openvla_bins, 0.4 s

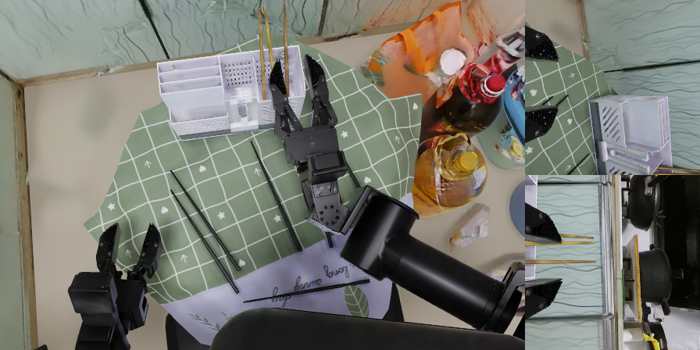R 48 -180 732, -20 -98 8, 98 -20 4, 14. L -210 91 745, -1 -69 72, 100 2 3, 19. Camera 908, 0 -21 -98

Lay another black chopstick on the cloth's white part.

131 149 124 113 131 125 46 128 128 128 128 128 128 61
